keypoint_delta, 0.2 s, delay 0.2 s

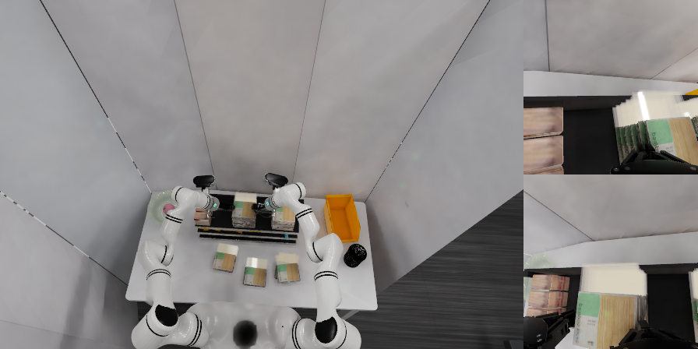R -6 1169 597, -39 90 22, 92 40 2, 0. L -120 1167 607, 42 86 29, 90 -38 -19, 0. Camera 1416, 1 83 56, 100 -1 0

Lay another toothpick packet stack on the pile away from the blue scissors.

R516495498495497500495498500 L484497500503499499503500499
